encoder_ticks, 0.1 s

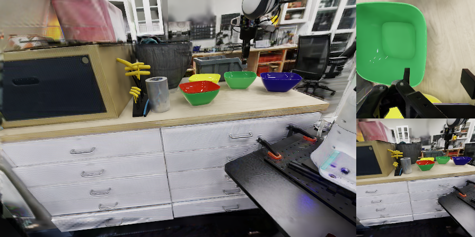R joints -2 -9 -5 -135 -16 138 -46, 530 -103 189, 22 -20 -96, -71 64 -30, 70. Camera -96 573 308, 82 -33 -47, -42 -91 -8
2023,1946,1986,516,1867,3622,1523,70

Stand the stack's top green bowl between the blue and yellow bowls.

done
